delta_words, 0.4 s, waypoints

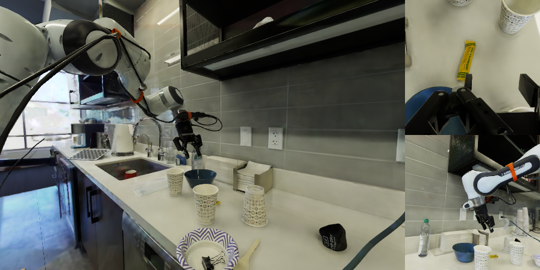R -42 152 730, 33 87 -37, -79 5 -61, 55. Camera 346, 0 8 100, 100 0 0

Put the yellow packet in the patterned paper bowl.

R right 80 down 80 near 20 tipaway 26 cw 23 tipleft 16 open 1
